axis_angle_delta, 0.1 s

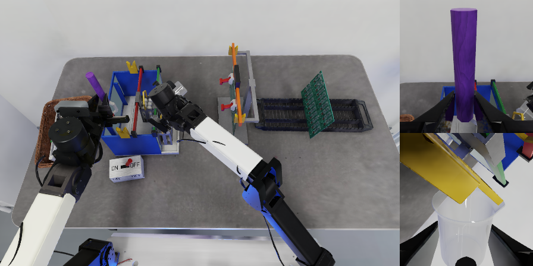R 508 119 198, 85 13 -52, 32 65 69, 48. L 372 286 345, 98 4 -18, 4 -100 0, 18. Camera -7 5 870, 47 4 -88, 4 -100 -2

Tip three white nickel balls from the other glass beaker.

right position: 0.1 -0.2 0.3; rotation: 0.20 -0.61 -0.77 0.6; gripper: 0.3
left position: 0.0 0.0 0.0; gripper: 0.0
